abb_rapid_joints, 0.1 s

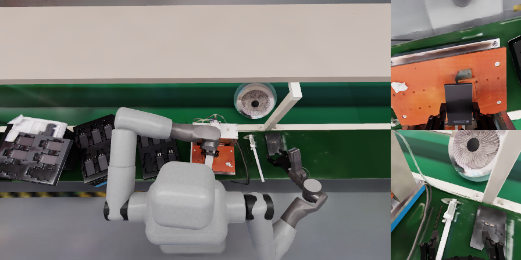R joints -41 16 61 -118 10 24 71, 263 -438 153, 76 32 -57, 38 -93 -1, 70. L joints -107 -3 109 -98 -13 -6 -68, 255 -98 160, -1 0 -100, 17 98 0, 41. Camera -7 -34 1206, 36 1 -93, 0 -100 -1
T_ROB_R: MoveAbsJ [-41.1,15.7,60.6,-118.4,9.9,24.0,71.2], vmax, fine, tool0;
T_ROB_R: g_MoveTo 70.2;
T_ROB_L: MoveAbsJ [-107.2,-3.1,109.2,-97.6,-12.9,-6.0,-68.2], vmax, fine, tool0;
T_ROB_L: g_MoveTo 41.4;

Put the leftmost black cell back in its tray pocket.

T_ROB_L: MoveAbsJ [-108.3,2.7,110.2,-104.1,-13.5,-1.0,-67.4], vmax, fine, tool0;
T_ROB_L: g_MoveTo 30.5;
